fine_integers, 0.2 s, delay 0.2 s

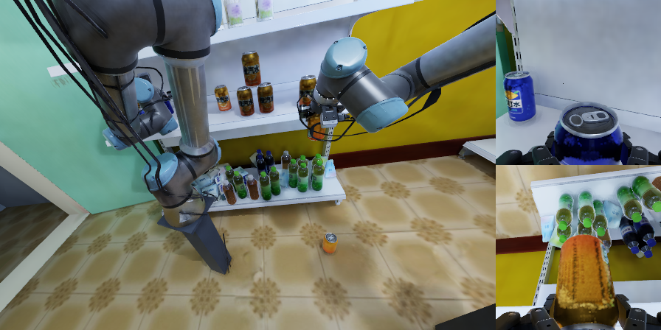R 379 48 711, 69 14 -71, -21 98 -1, 67. L 376 774 818, 73 60 -33, 63 -77 0, 67. Camera -261 41 997, 70 37 -61, 34 -92 -17
37876,4793,71146,-2497,23500,931,6675,37619,77393,81804,-21511,-7699,-15279,6679

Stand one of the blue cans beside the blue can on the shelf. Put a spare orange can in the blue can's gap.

37338,7197,74250,-2850,23471,1188,2637,37865,80812,81906,-21666,-7495,-15382,2599
